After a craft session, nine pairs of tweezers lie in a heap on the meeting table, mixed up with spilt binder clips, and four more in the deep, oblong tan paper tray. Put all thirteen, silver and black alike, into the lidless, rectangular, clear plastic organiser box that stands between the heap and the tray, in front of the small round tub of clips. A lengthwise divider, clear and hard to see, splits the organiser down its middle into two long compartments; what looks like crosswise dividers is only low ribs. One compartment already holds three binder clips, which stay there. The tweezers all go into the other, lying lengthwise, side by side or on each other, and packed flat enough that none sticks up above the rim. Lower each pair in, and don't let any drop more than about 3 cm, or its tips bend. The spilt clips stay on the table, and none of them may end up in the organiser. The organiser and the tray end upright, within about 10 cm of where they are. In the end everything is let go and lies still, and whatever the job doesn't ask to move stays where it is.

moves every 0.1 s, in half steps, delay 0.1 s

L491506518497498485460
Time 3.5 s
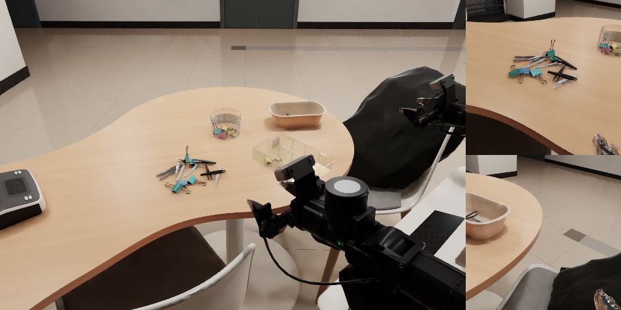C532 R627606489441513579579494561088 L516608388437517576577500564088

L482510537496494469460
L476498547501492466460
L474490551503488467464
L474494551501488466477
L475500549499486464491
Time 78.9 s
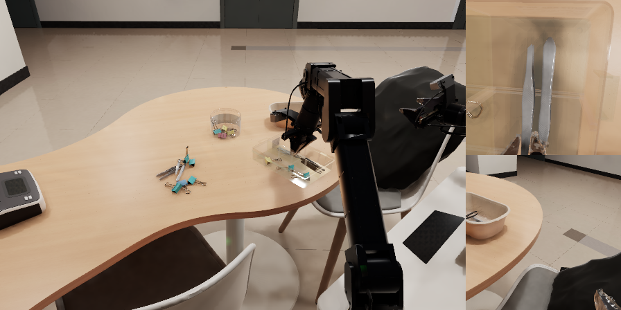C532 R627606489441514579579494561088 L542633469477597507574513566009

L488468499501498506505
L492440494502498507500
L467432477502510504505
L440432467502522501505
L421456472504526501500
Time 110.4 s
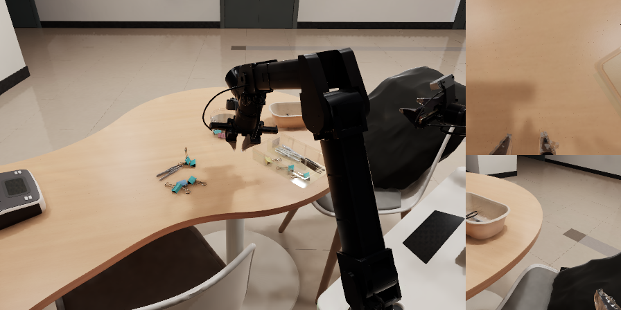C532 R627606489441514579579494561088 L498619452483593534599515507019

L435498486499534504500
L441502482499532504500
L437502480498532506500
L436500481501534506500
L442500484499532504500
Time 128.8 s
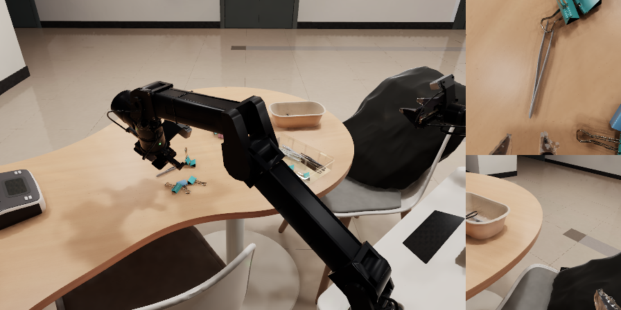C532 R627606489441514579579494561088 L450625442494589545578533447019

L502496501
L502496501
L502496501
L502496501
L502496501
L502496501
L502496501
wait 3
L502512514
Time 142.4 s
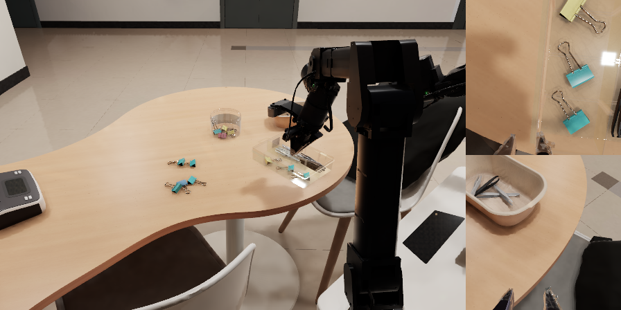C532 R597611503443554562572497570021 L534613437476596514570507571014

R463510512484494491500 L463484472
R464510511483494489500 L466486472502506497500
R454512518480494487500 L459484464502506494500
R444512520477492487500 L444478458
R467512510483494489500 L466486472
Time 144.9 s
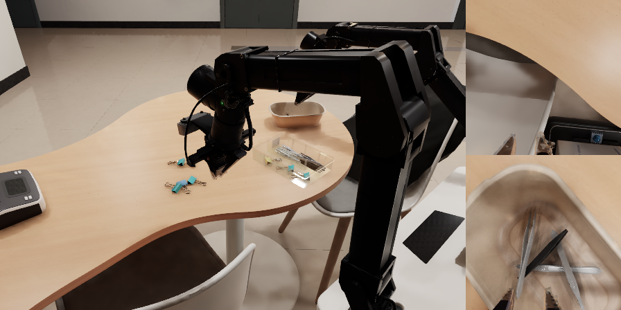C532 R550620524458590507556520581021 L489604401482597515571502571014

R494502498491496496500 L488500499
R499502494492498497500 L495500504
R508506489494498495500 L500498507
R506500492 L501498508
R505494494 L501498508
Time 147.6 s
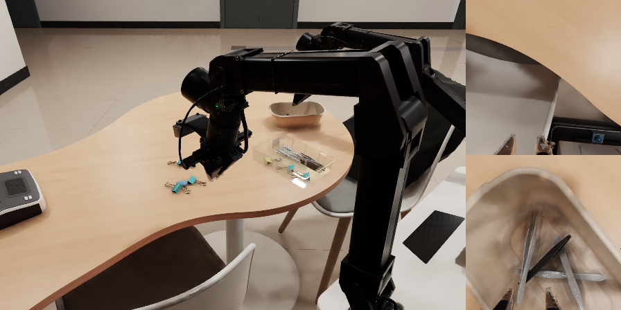C532 R549621524459591504555521581021 L488604400483597516571501570014

R504496495 L500498503
R504496495
R504494495
R504498495
R504494495
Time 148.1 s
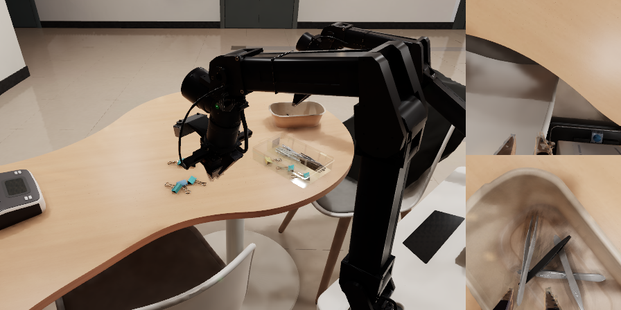C532 R549621524459591504555521581021 L488604400483597517572501570014

R502494494
R491516496497504500500
R477538497497508500500
R468550499497512500500
R467552497497512500500
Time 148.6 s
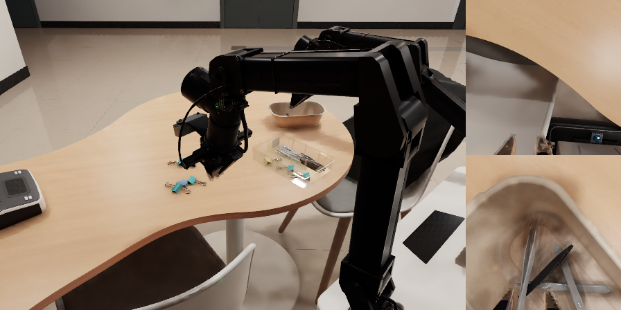C532 R547625524459591505557522579021 L488604401483597517572500570014

R476540499500510500500
R483532502500506500500
R492524501
R497524500
R501512498
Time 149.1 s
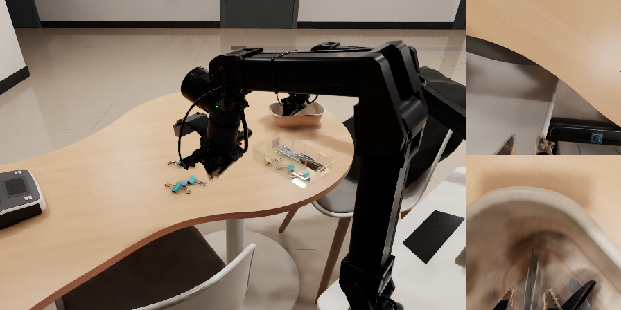C532 R541635524459591506561522576021 L488604401483597517572500570014

R504506498
R505504496498502496479
R508502496498502496479
R508502496498502496492
R506500495498500496492
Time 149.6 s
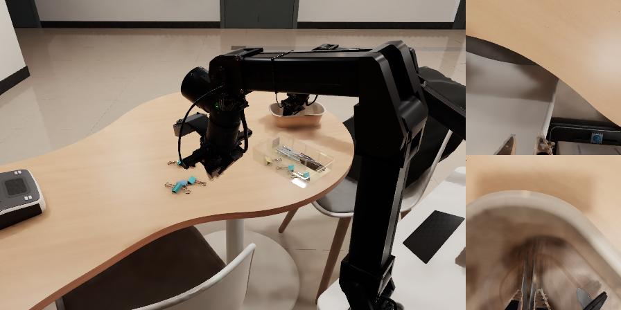C532 R541636525459591507561522576008 L488604401483597517572500570014

R508500496498500496492
R509482494498500499492
R511464496500500500492
R522440494
R529416492
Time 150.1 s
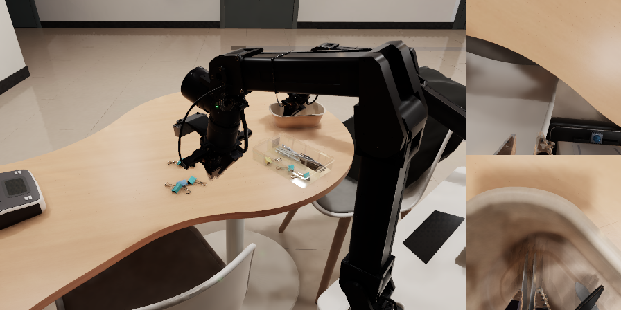C532 R542634524460591506562522576008 L488604401483597517572500570014

R532408494502500504492
R533416493
R522450491
R512480491
R506494492
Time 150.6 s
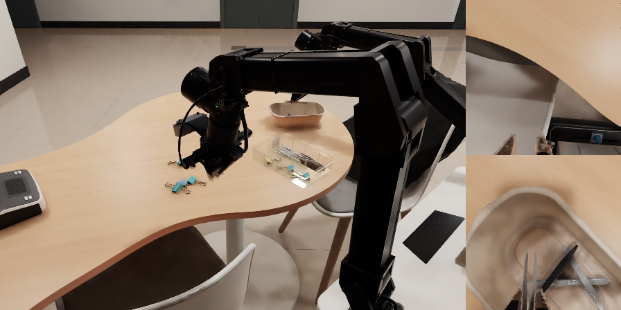C532 R547619524458590508562522576008 L488604401483597517572500570014

R504494491
R503492492
R502490494
R502488494
R502492494
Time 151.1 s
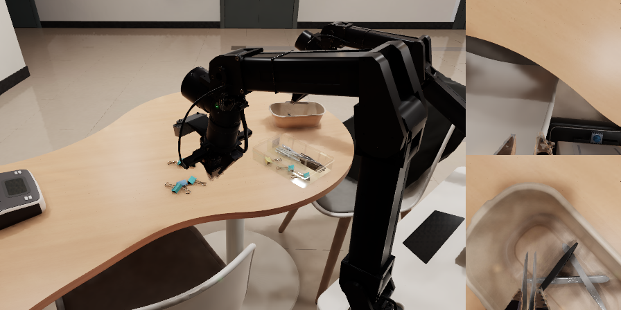C532 R547619524458591508562522575008 L488604401483597517572500570014

R503492492
R503492492
R502492494
R502490494
R502490494
R502492494
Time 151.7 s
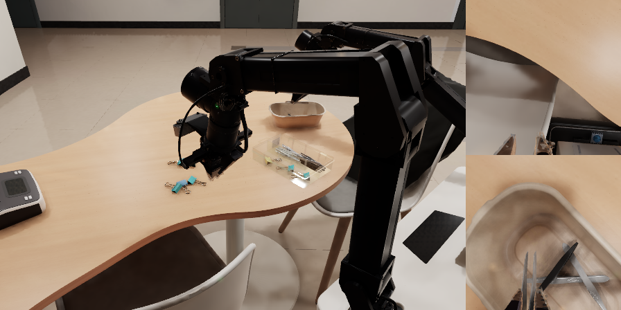C532 R547619524458591508562522575008 L488604401483597517572500570014

R502492494
R502494494
R502494494
R497492465504502495492
R491494436508504489492
R487486447508502493492
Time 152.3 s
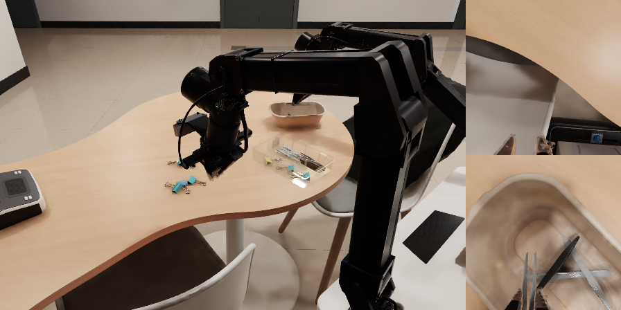C532 R548620521462592509563519575008 L488604401483597517572500570014

R485480451511504496492
R496488449513510490492
R493490437515510487492
R484488422514506488492
R489490429513508487492
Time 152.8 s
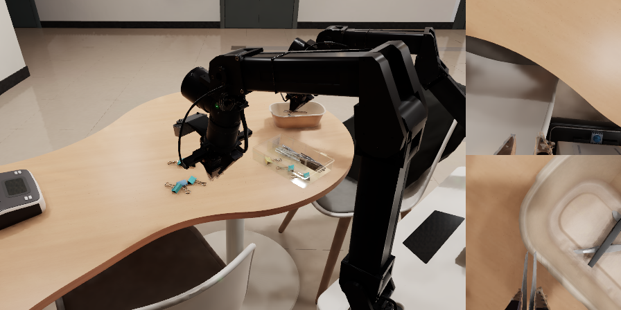C532 R542620503470593519565505575008 L488604401483597517572500570014

R497492435514510485492
R497494435515510487492
R497502432515510484492
R497504432515510484492
R501520440514510485492
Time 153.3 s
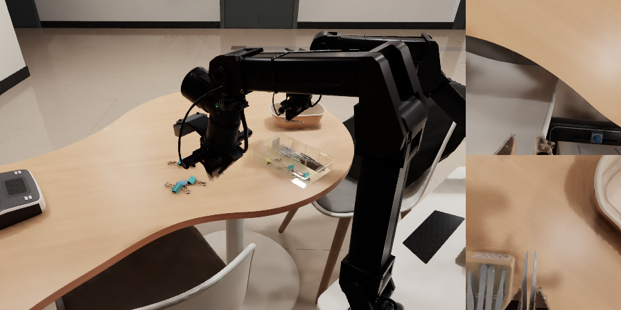C532 R538619485480593531569491572008 L488604401483597517572500570014

R505532451513510487492
R505532466511508488492
R508532486507506490492
R510530500505504494492
R508526506504504495492
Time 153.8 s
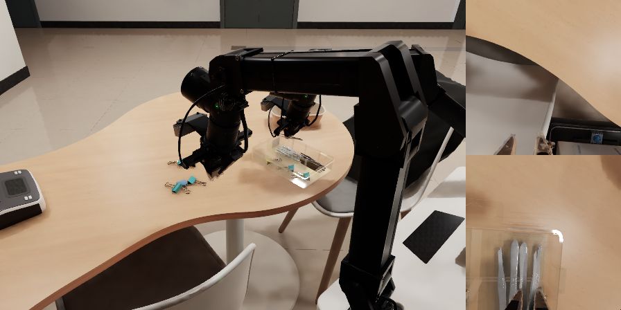C532 R537627477487592537570482569008 L488604401483597517572500570014

R505518506
R504510505
R506514505
R506512505
R506512505
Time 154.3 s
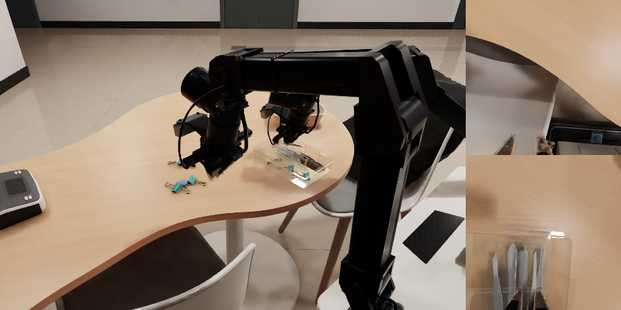C532 R537632477488592537570482569008 L488604401483597517572500570014

R506508505
R506504505
R505496506
R505492506
R506490505
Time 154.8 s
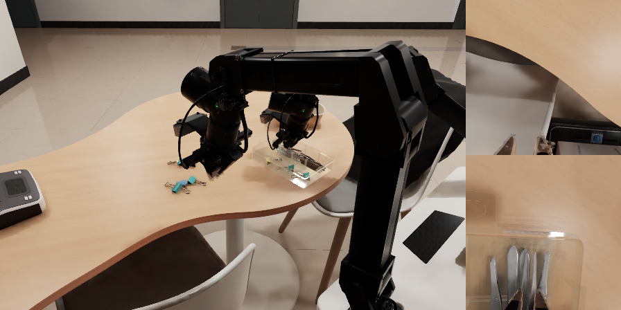C532 R537635477488592537570482569008 L488604401483597517572500570014

R506490505
R508490506
R506490505
R506490505
R506490505
R509492504
R508492506
R506492505
R505492504
R506492502
R506492502
R506492505501500498514
R506492505501500498506
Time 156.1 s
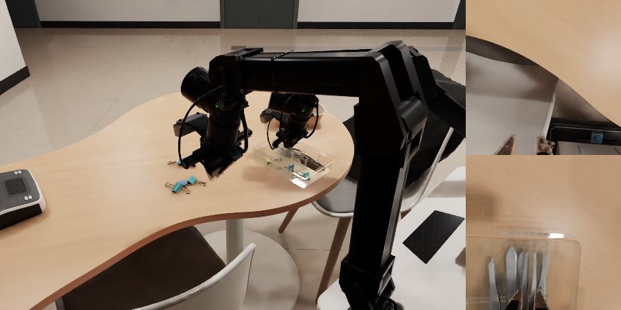C532 R537635477488592537571481568010 L488604401483597517572500570014

R512460501
R515430497
R525416524499512504506
R533418553496524512506
R534450574495528514500
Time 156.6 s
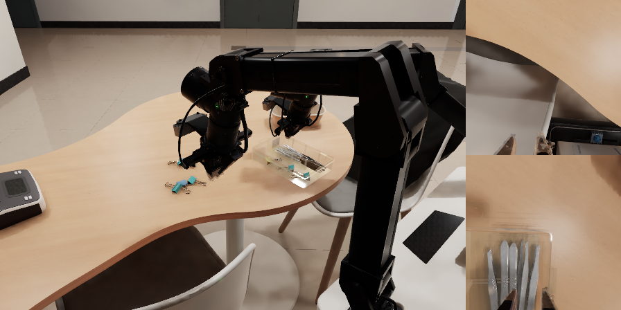C532 R539624480487592538574483566018 L488604401483597517572500570014

R531474579496526512500
R522490570494522511500
R516494565493520512500
R518490569493520515500
R518488569495520514500
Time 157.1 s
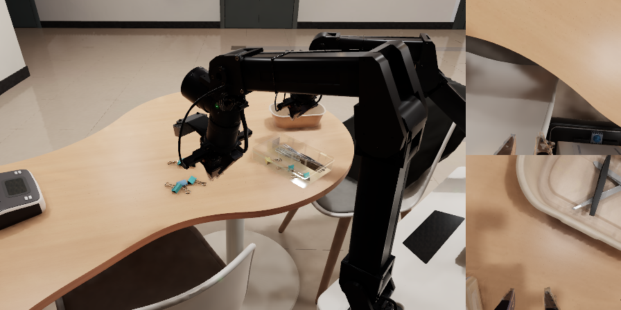C532 R546620500486592537588494548019 L488604401483597517572500570014

R516490565495520514500
R512496557496516512500
R510506546494512508500
R508506536495510506500
R505504516496506505500
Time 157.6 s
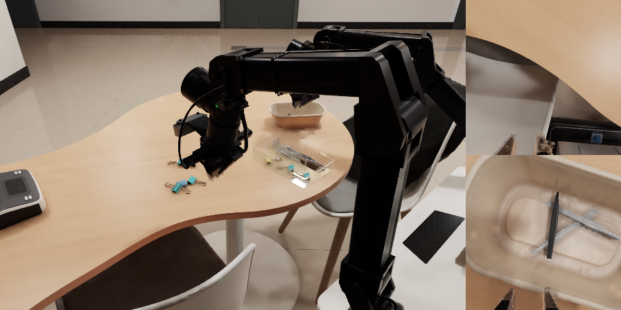C532 R549618514483591537593502537019 L488604401483597517572500570014

R503504512498506503500
R502502514498506503500
R504502518498506503500
R509506517496504502500
R507506513496504502500
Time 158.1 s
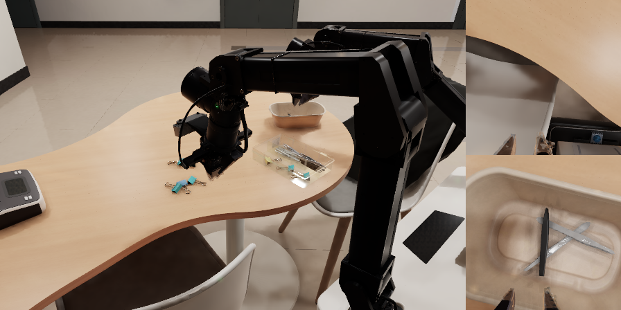C532 R550619519482591537595506531019 L488604401483597517572500570014

R504504511
R503504510498504503500
R503504510
R501502506
hold
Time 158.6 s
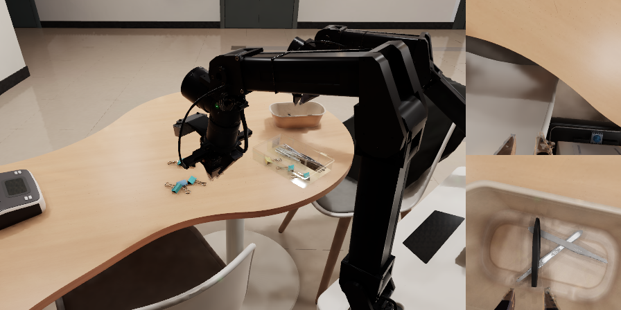C532 R551619522482591537595508529019 L488604401483597517572500570014

hold
R501502496
R501502496
R502502497
R502502497
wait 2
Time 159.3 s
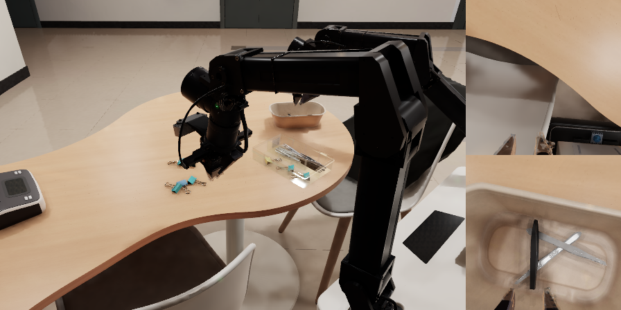C532 R551620522482591537595508529019 L488604401483597517572500570014

hold
R495522506
R492542517498502499500
R489554522
R492556524
R490542520
R490536513
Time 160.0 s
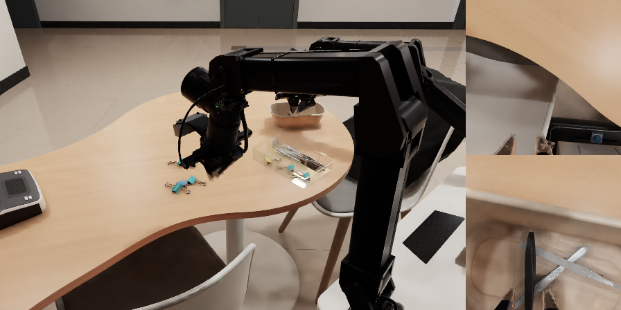C532 R549630526483592536596507527019 L488604401483597517572500570014

R494530505
R496526502
R498514503
R498506503
R500504500500500500480
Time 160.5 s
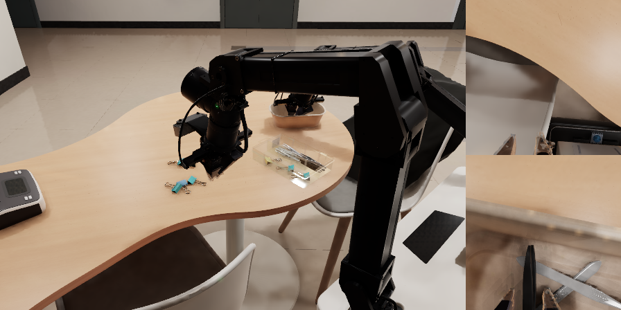C532 R548635527482592536596508527019 L488604401483597517572500570014

R500504500500500500480
R502502501500500500493
R500502500500500500493
R500502500500500500493
R501484498
R502468497
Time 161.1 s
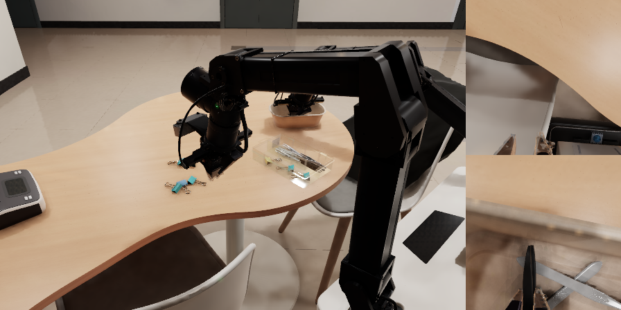C532 R548635527482592536596508527008 L488604401483597517572500570014

R507444488
R513434477
R516428472
R512422474
R508450486
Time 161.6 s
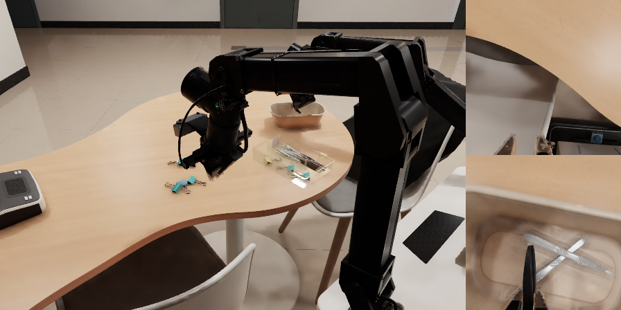C532 R550621523482592536596508528008 L488604401483597517572500570014

R508480493
R507494500
R504494501
R504494501
R503494502
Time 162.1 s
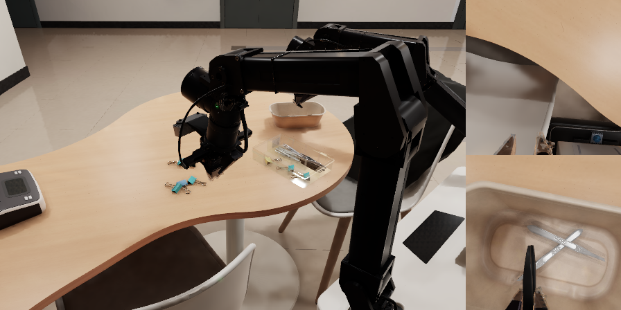C532 R550619522482592535596508528008 L488604401483597517572500570014

R503492502
R502490504
R500490503
R502490504
R503496502
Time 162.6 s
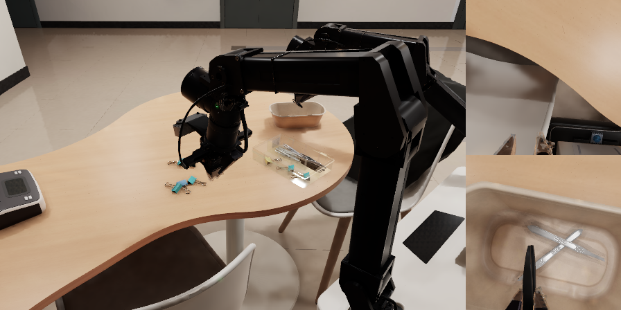C532 R550618522482592535596508528008 L488604401483597517572500570014

R504498501
R503496502
R500492503
R500490503
R500492503
R500492503
R492492474500494500493
R481492445497486500493
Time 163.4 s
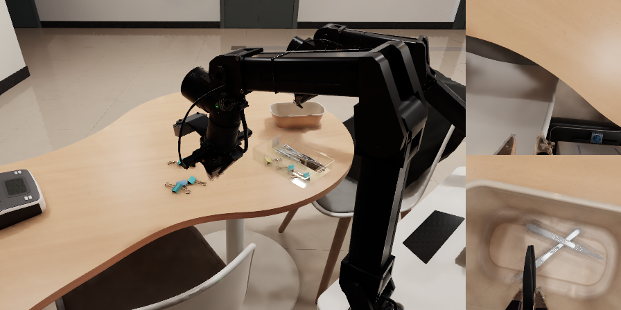C532 R551620521483592534596507528008 L488604401483597517572500570014

R480490450497486500493
R477488447498484503493
R481490443496482502493
R475490431496480502493
R479490449496484502493
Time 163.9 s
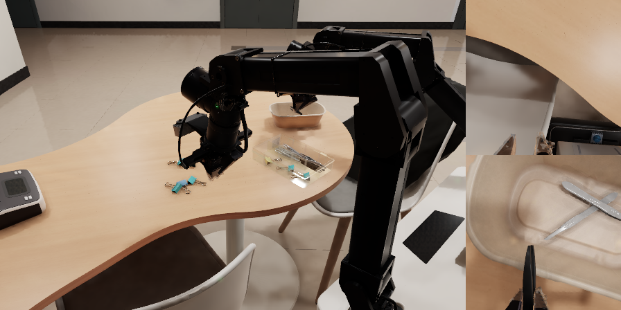C532 R546619506479594528591508540008 L488604401483597517572500570014

R482492451496484502493
R484494445496482502493
R476494429496478502493
R477490447498484503493
R480492450498484503493
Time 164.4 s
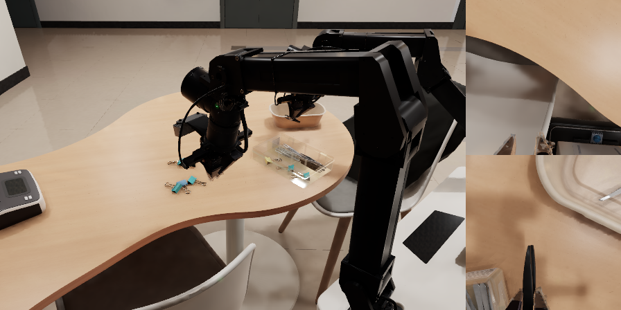C532 R542620493476595522585510551008 L488604401483597517572500570014

R481492445496484502493
R476492429495478504493
R483492447496484502493
R485510453498486503493
R486522456498486503493
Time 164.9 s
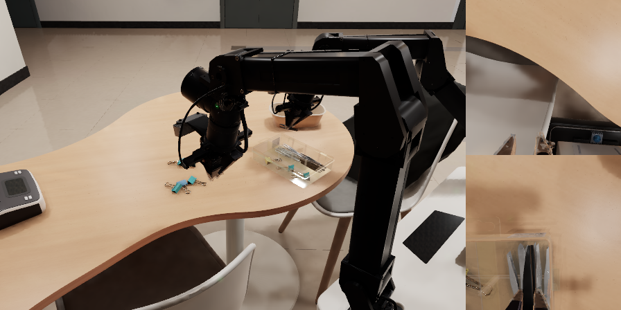C532 R537621480473595515578513561008 L488604401483597517572500570014

R481524453496484505493
R484522468498488506493
R490522490501494506493
R494520501
R495516504
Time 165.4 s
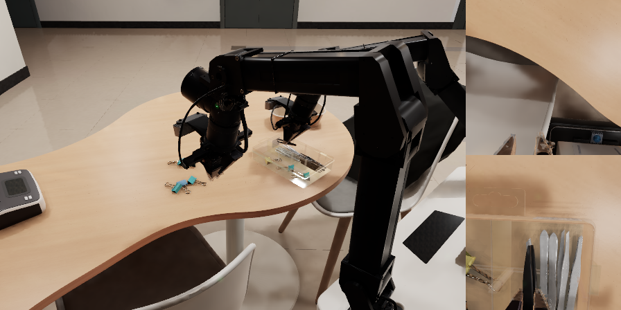C532 R536630473471595511573514567008 L488604401483597517572500570014

R494508501
R494504501
R496506502
R499508502
R497508500
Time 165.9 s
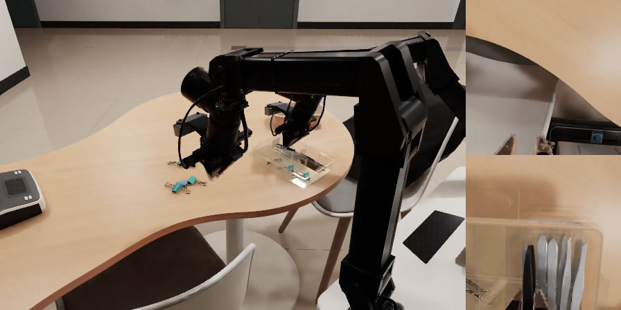C532 R535633473470595512573515567008 L488604401483597517572500570014

R498506503
R496500502
hold
R499496502
R499496502
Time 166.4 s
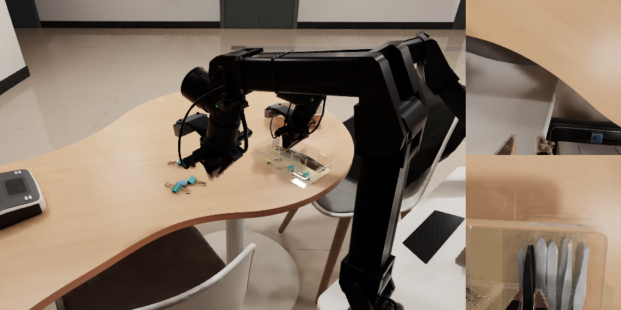C532 R535634473470595512573515567008 L488604401483597517572500570014

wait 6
R500498500500500500514
R500498500500500500507
R504464498
R509432494
R525420524506484495505
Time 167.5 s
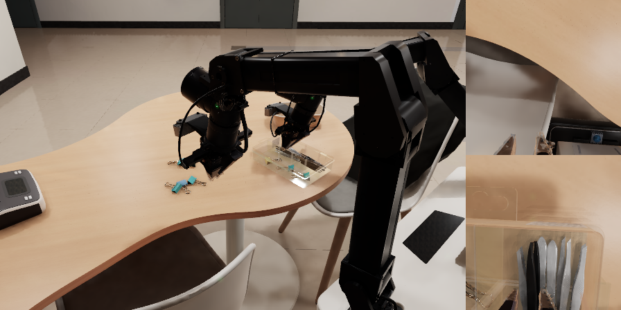C532 R535629473469594512573515567015 L488604401483597517572500570014

R540428553511470488505
R548464572511466486500
R547490574508470486500
R539500565508470489500
R522498534505478494500
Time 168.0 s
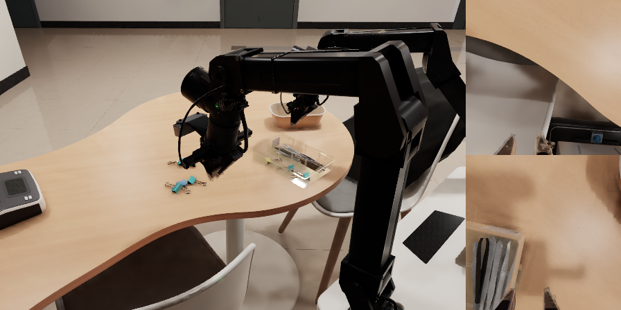C532 R544619489473595513557505582019 L488604401483597517572500570014

R522498537505480494500
R526496548504476491500
R535496567507474490500
R526504545504482491500
R525510539503480490500
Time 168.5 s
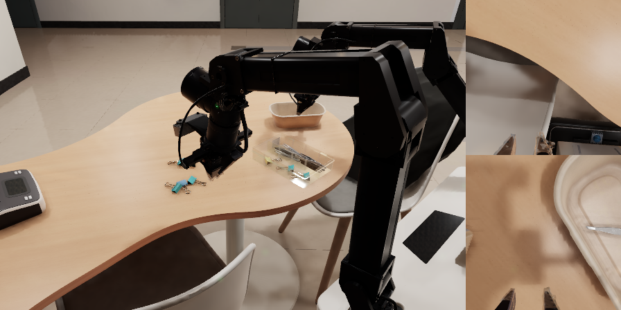C532 R550617502475596515544498590019 L488604401483597517572500570014

R526508545503474490500
R534508564506472489500
R528510546503482492500
R524512538502480491500
R519512537502478491500
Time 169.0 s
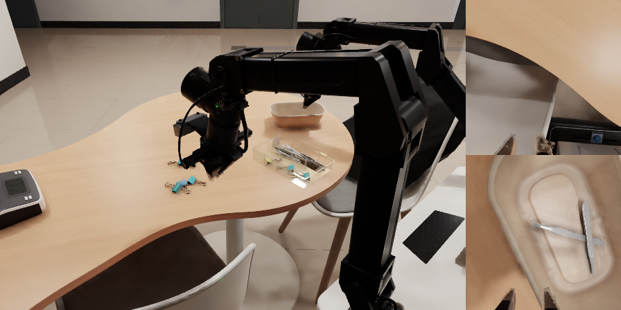C532 R555617514477596515528492596019 L488604401483597517572500570014

R526514542502480491500
R525514537502484491500
R511512516499488494500
R508512509498488496500
R510512510498490496500
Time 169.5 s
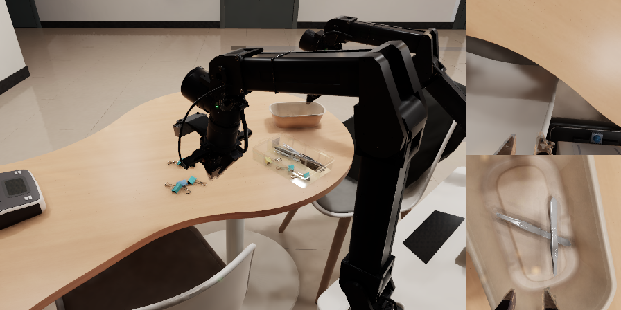C532 R559618522479597515517488598019 L488604401483597517572500570014

R511512516498492496500
R510512513498494496500
R510514507498494496500
R507512508500494497500
R506510509500494497500
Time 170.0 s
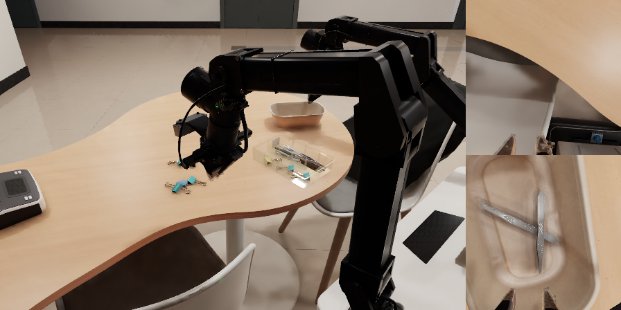C532 R561619525480597516512487598019 L488604401483597517572500570014

R506510509500494497500
R506512505
R504512498
R501510496
R501510496
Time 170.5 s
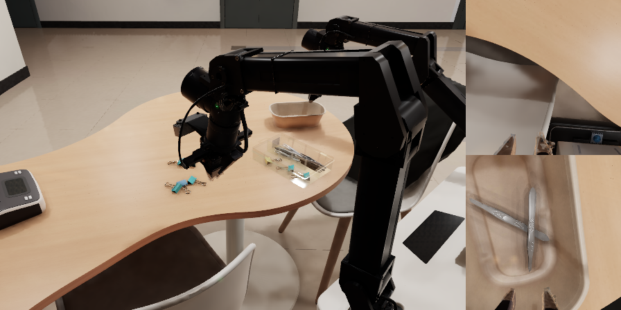C532 R562619528480597516510485598019 L488604401483597517572500570014

R501510496
R501510496
R501510496
R501510496
R499510494
R501510496
R502510494
R502508494
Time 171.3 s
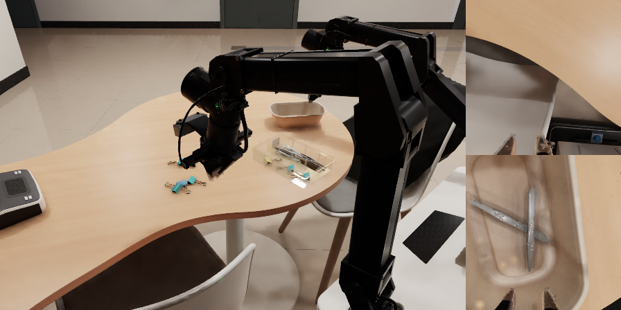C532 R562619528480597516509485598019 L488604401483597517572500570014

R501508496
R500506497
R501506496
R501508496
R499508494
